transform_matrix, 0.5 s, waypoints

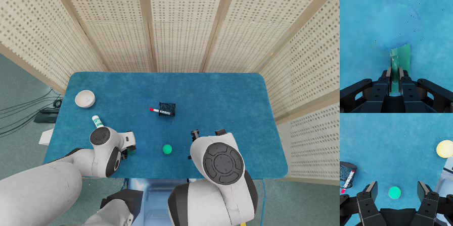R 345 -96 306, 23 -3 -97, -88 -43 -19, 60. L 322 260 61, -1 0 -100, -90 -43 1, 9. Camera 249 7 894, 36 4 -93, 13 -99 1
right matrix: 0.410 -0.883 0.229 0.345 -0.903 -0.428 -0.035 -0.096 0.129 -0.193 -0.973 0.306; gripper: 0.060
left matrix: 0.429 -0.903 -0.014 0.322 -0.903 -0.429 0.000 0.260 -0.006 0.013 -1.000 0.061; gripper: 0.009

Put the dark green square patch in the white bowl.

right matrix: 0.800 -0.402 0.445 0.367 -0.479 -0.875 0.070 0.101 0.361 -0.270 -0.893 0.249
left matrix: -0.122 -0.993 -0.002 0.430 -0.993 0.122 0.001 0.378 -0.001 0.002 -1.000 0.156; gripper: 0.000
